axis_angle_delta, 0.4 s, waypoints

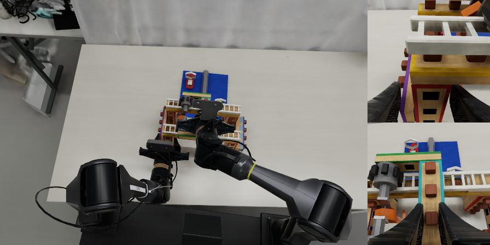R 298 -8 229, 71 2 -71, 2 -100 -1, 15. L 256 111 110, 91 2 -41, 1 -100 -2, 51. Camera -38 35 950, 39 3 -92, 11 -99 2

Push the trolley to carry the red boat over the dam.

right position: 0.2 0.0 -1.1; rotation: -0.96 -0.27 0.08 0.8; gripper: 1.5
left position: 0.1 -0.3 0.0; rotation: -0.91 0.21 -0.35 0.6; gripper: 0.0
